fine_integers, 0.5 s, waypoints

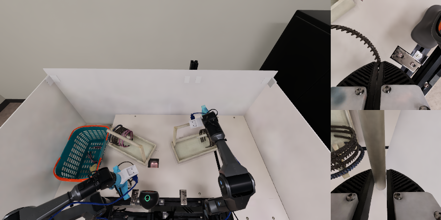R 429 -295 241, 57 -25 -78, 82 28 50, 17. L 102 159 96, 12 -19 -97, -86 -52 -1, 2. Camera -61 -38 923, 64 0 -77, 1 -100 1
42894,-29522,24061,15612,19347,2278,1716,10152,15888,9570,26312,-14860,3070,158

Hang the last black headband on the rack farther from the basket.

42866,-29513,24065,15604,19382,2254,0,10944,11891,21406,23863,-14263,7906,0
